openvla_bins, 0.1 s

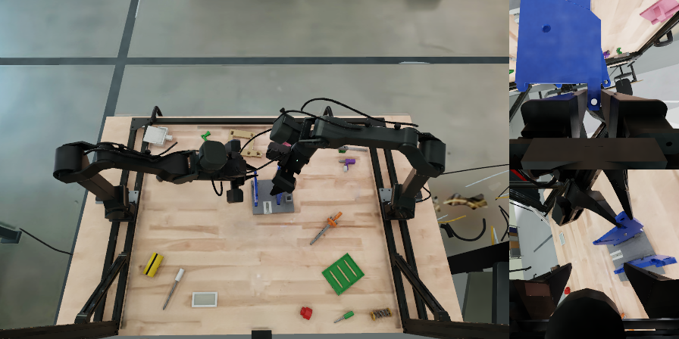R 65 45 901, -47 68 56, 26 -50 82, 80. L -1 10 945, 85 4 52, -6 -98 17, 14. Camera 1027, 1 -42 -91

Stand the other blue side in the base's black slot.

128 128 128 128 128 128 255 128 128 128 128 129 129 0
